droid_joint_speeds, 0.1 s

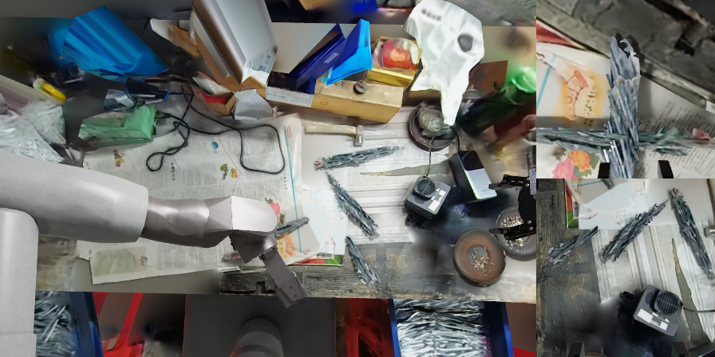R joints 1 98 -19 -89 37 -7 74, 323 -411 260, 1 49 -87, 99 -10 -4, 70. L joints -81 11 124 -98 -6 31 -50, 274 6 52, 0 0 -100, -55 83 0, 38. Camera 219 -18 932, 21 1 -98, 3 -100 0

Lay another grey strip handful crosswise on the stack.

[0.00, 0.00, 0.00, 0.00, 0.00, 0.00, 0.00, 0.00, 0.00, 0.18, -0.01, -0.09, -0.04, 0.16, 0.01, 0.43]
